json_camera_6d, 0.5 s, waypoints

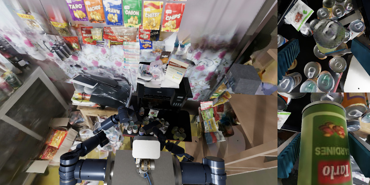R 73 287 1245, -37 -18 91, -89 34 -30, 52. L 38 232 1173, 53 36 77, 32 75 -58, 63. Camera 1306, 3 -62 -79
{"right": {"position": [0.073, 0.287, 1.245], "rotation": [0.260, 0.923, 0.283, -0.892, 0.342, -0.297], "gripper": 0.052}, "left": {"position": [0.038, 0.232, 1.173], "rotation": [0.781, -0.554, -0.287, 0.322, 0.751, -0.576], "gripper": 0.063}}

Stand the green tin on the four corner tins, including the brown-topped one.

{"right": {"position": [0.198, 0.306, 1.238], "rotation": [0.000, 0.971, 0.238, -0.999, 0.011, -0.041], "gripper": 0.038}, "left": {"position": [-0.062, 0.228, 1.151], "rotation": [0.782, -0.553, -0.286, 0.323, 0.753, -0.574], "gripper": 0.061}}
